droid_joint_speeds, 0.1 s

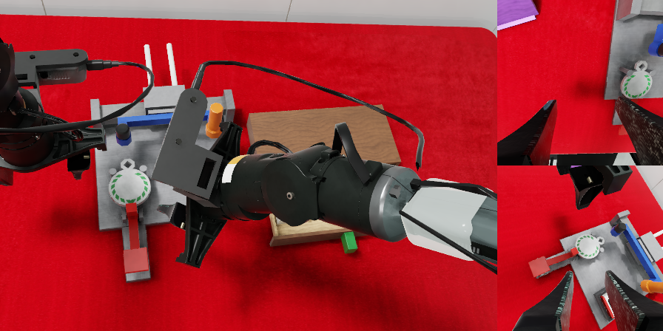R joints 45 95 -50 25 12 -54, 278 -13 117, 40 51 -76, 91 -36 23, 40. L joints -25 103 -70 -4 58 -27, 321 145 101, 8 0 -100, 7 -100 0, 74. Camera 4 4 690, 46 -17 -87, -11 -99 13

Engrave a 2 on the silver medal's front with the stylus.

[-0.33, 0.16, -0.54, -0.34, 0.74, 0.69, 0.58, 0.00, 0.00, 0.01, 0.00, -0.01, 0.00, 0.26]
